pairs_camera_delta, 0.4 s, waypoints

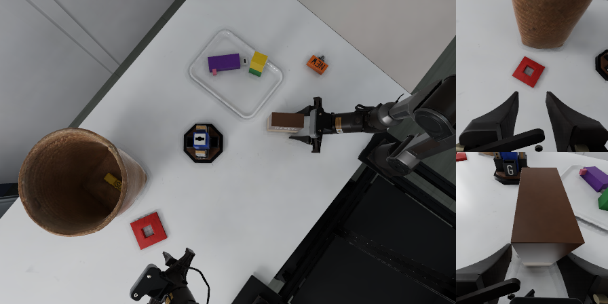R 208 -79 916, -78 1 63, 6 -99 9, 65. L -168 279 747, -46 -28 84, 60 -80 7, 42. Camera 938, 0 -7 -100

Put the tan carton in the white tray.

R: position x=-6 y=-4 z=-5 rotation rx=+0.6 ry=-1.5 rz=+0.1 grip=+1 | L: position x=+0 y=+0 z=+0 grip=+1
